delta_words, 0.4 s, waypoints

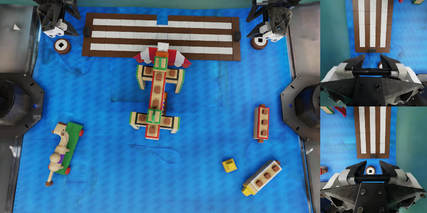R 277 603 373, -37 93 3, 4 -2 100, 45. L -260 620 390, 37 93 -2, -3 -1 -100, 50. Camera 678, 0 98 20, 100 0 0

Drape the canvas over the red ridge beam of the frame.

R left 2 down 12 away 1 tipnear 1 open 1 L right 1 up 4 away 2 tipaway 1
